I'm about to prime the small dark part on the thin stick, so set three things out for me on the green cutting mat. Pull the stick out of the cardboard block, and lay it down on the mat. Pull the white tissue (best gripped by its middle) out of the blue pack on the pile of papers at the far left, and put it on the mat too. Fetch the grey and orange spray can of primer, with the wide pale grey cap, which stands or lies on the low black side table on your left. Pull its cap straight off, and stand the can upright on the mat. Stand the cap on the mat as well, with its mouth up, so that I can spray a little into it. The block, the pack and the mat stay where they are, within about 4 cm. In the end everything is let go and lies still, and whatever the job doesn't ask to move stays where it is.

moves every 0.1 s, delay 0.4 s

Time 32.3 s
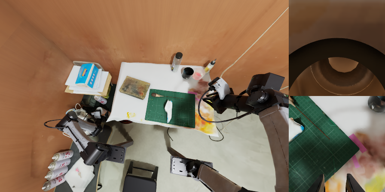C569 R567622289465582544579501561025 L380738299496555584600499506097

L500500500500501500460
L500500501500501500460
L500500500500500500460
L500500500500500500460
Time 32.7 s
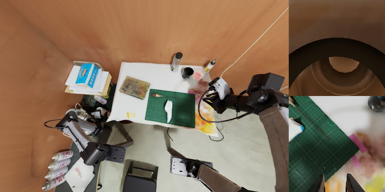C569 R567622289465582544579501561025 L380738299496554584600499506061

L501487496
L501474492500499500490
L501450487498498502490
L493426488499499506490
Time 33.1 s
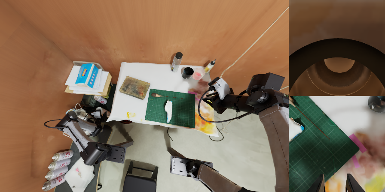C569 R567622289465582544579501561025 L380738299496555584600499505061

L481405494499501513490
L474396497499503519490
L480398494496505519490
L492405488493506516490
L505414482490507512490
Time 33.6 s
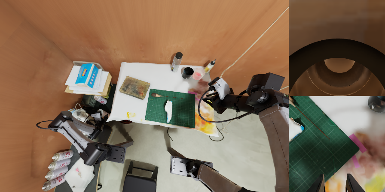C569 R567622289465582544579501561025 L388725290499563577599491508061

L513419479488507509490
L521422477487507506490
L528425476487507504490
L539430474487507501490
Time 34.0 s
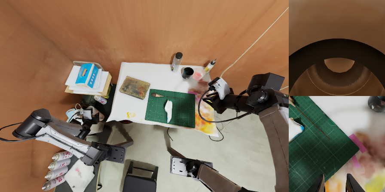C569 R567622289465582544579501561025 L384692287492567574600508504061

L549436472485508498490
L559442470485509495490
L560442471485509494490
L560439475487511495490
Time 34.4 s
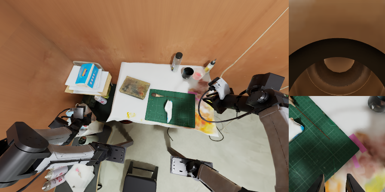C569 R567622289465582544579501561025 L387662282486571569598522498061

L561437477489513496490
L564440479492517497490
L566443480493520497490
L568449484495524496490
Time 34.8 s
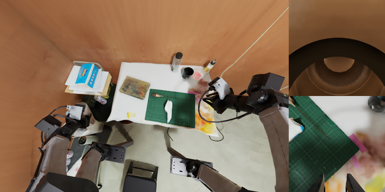C569 R567622289465582544579501561025 L403642276493578562597521486061

L567452488497527496490
L565458493500529495490
L564463497502531494490
L564470504504531492490
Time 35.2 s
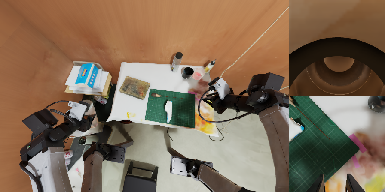C569 R567622289465582544579501561025 L423623273508582557590518461061

L566472509505532490490
L568475515507532487490
L570475521508531484490
L574478528510529481490
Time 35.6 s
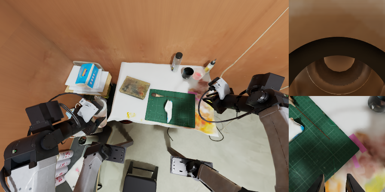C569 R567622289465582544579501561025 L442614271528583549574514434061

L578479532510528479490
L581482535510526476490
L583482536510525474490
L583486537509523473490
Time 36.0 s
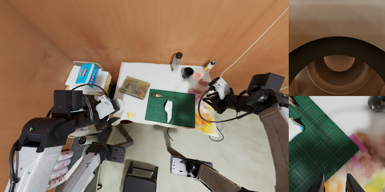C569 R567622289465582544579501561025 L462614272550581530547503412061

L583489537508523472490
L569495531508518474490
L555499525509514477490
L536494517510509481490
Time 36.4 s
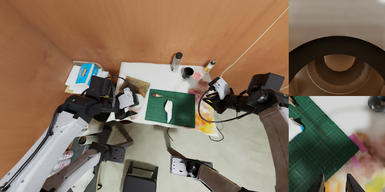C569 R567622289465582544579501561025 L487621281568572508518493402061

L524493510509506485490
L514497503506504489490
L510501500503503492490
L508500499502503494490
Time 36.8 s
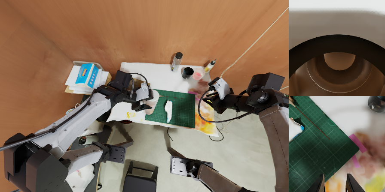C569 R567622289465582544579501561025 L503628289579561498504493400061

L506500499501502496490
L504499497500502497490
L503499497
L503499497
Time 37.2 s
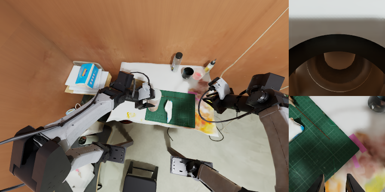C569 R567622289465582544579501561025 L505629290583555500501498400061

L503499496
L503499497
L502499497
L502499497
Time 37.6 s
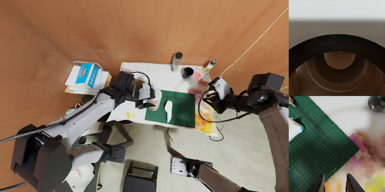C569 R567622289465582544579501561025 L506629291584555499501498400061

L501499497
L501499497
L501499497
L501499498
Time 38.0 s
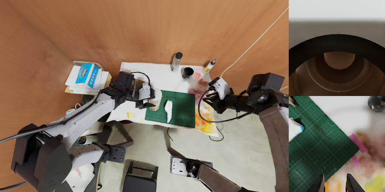C569 R567622289465582544579501561025 L506629290584554499500499400061

L501499498
hold
hold
L499499500499500500525
L499500500499499500525
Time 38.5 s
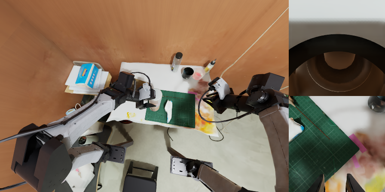C569 R567622289465582544579501561025 L506629290585553499499498400061

L499500500499499500523
L498501502
L498502503
L498502503
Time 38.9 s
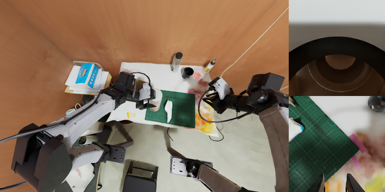C569 R567622289465582544579501561025 L507628289585552497498497400085

L498502503502499497500
L497503503502499492500
L497502503502499483500
L498498505502499474500
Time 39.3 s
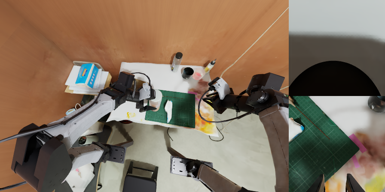C569 R567622289465582544579501561025 L507628289585552497499496400086

L501503506502499472500
L505505508504500471500
L509505509505500476500
L509502510507500480500
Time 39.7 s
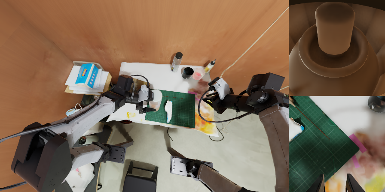C569 R567622289465582544579501561025 L506631287591542497499494400086

L508487511511500485500
L506480510512500489500
L503479507511500492500
L502486504507500495500
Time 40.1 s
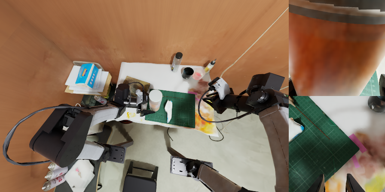C569 R567622289465582544579501561025 L506641287597522497500487401086

L501492503505500497500
L500496502503499499500
L500498502
hold
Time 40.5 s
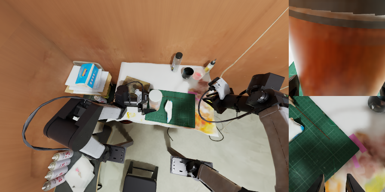C569 R567622289465582544579501561025 L507637289599514498499494400086

hold
hold
hold
R500500500500500500540 L500500501501499500460
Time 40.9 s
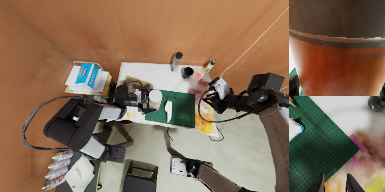C569 R567622289465582544579501561025 L508636289599513498499497400086

R500500500500500500540 L500500501501499500460
R500500500500500500540 L500500501500500500460
R500500500500500500535 L500500502500500500460
R500500500500501500526 L500500501500500500460
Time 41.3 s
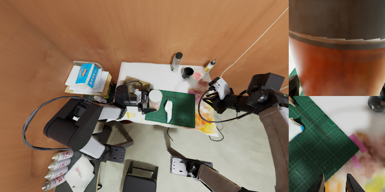C569 R567622289465582544579501561043 L508636289599513499499497400067

R500500500500501500509 L500500502500500500460
hold
hold
hold
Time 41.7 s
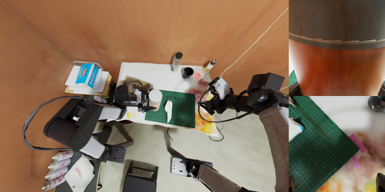C569 R567622289465582544579501561097 L508636289599513499499497400062

R495500500505497498500 L495490494499499500490
R490500500510493497500 L490480486499498501490
R481499500519487495500 L484472479489496505490
R472495502527481493500 L482465476481496508490
R466492505535476491500 L486473484471496513490
R464490509539474489500 L489490489461496517490
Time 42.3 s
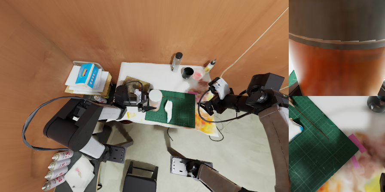C569 R567623289465582545579500561097 L507635288599514500500495400062

R465489511542473488500 L493503493454496521490
R465487513544472488500 L492508491452496523490
R465485513545471488500 L490505487452497524490
R464484512545471487500 L489503484452499524490
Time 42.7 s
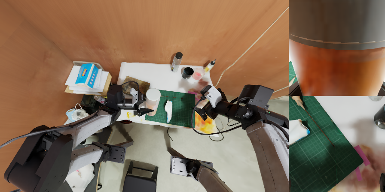C569 R558626286461572557567479572097 L503625284597524501507476403062

R464482510546471487500 L489501481451500523490
R463481509547471486500 L489498478451500522490
R464480507547471486500 L489496476453500520490
R463481506547471487500 L490493476455500519490
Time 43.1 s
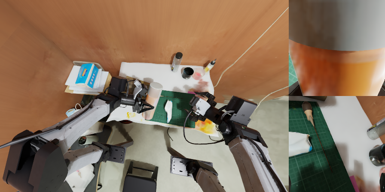C569 R547627287450553568545448573097 L502627285589546491523440423062

R464483504546472487500 L492491477462500515490
R464484502547472487500 L494489479468499512490
R466483500546474488500 L495487480477499506490
R468483499544476489500 L497486483484498503490
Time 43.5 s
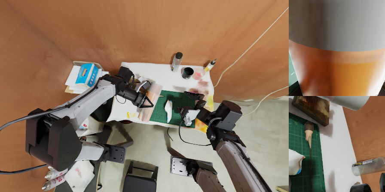C569 R536626289435532569520419556097 L499629285577557471540422452062

R475483497537481491500 L499486486488498500490
R480484497531485492500 L501486489491498499490
R488487497522490495500 L501486491492498498490
R493491498515494496500 L501486491492498498490
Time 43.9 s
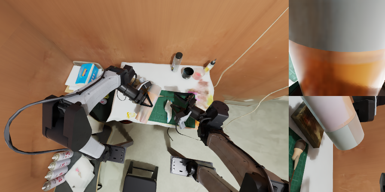C569 R526626290421515559501404527097 L498630282570559459549419467062

R496493499509497498500 L502486492493499498490
R497495499507498498500 L503487494494499497490
R497496500505499499500 L503490496496499497490
R498498500504499499500 L502494497497499497490
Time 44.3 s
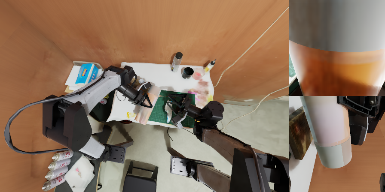C569 R522624289415507552494400505097 L497630281569559458550419470062

L501497499
hold
hold
hold
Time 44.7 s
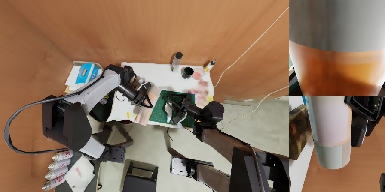C569 R521622289414506551493400500097 L497627280571555456549417474062

hold
R491502506499500500494
R482502512499500500494
R470503522500500500489
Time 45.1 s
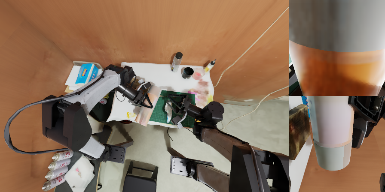C569 R521622289414505551493400498097 L498626280571554456548416476062

R466501532501503500493
R470500533501505500500
R476498531501506500500
R486497525501507500500
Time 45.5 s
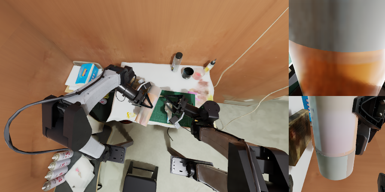C569 R515624290412506546493400499089 L498626280571554456548416476062

R492497521501506500500
R498498515500505501500
R501498511500504501500
R502497508500504501500
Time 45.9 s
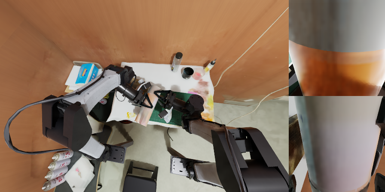C569 R504625297411506546491400498086 L498626280571554456548416476062

R502496506500503501500
R502496506
R502496505
R502496505
